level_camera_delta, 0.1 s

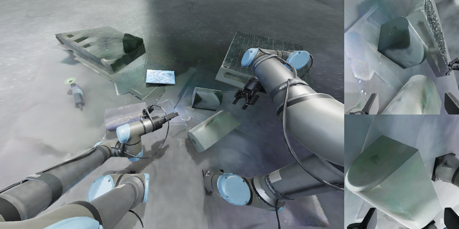R 441 528 346, -35 76 -55, 5 -57 -82, 88. L 19 544 280, 75 40 52, 51 -86 -7, 87. Camera 775, 1 88 47, 100 -1 0

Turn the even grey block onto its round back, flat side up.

R512528510471520496500 L537525470490506485500
